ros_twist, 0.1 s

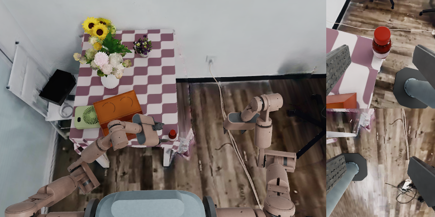R 427 -414 130, 2 -1 -100, -2 -100 1, 82. L 426 -54 130, 17 -63 -76, -97 -26 0, 82. Camera 6 -26 1285, 43 -2 -90, -2 -100 1

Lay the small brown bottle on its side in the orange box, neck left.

right_twist: {linear: {x: 0.000, y: 0.000, z: 0.000}, angular: {x: 0.00, y: 0.00, z: 0.00}}
right_gripper: {position: 0.082}
left_twist: {linear: {x: 0.013, y: -0.022, z: -0.045}, angular: {x: 0.00, y: 0.00, z: 0.00}}
left_gripper: {position: 0.081}
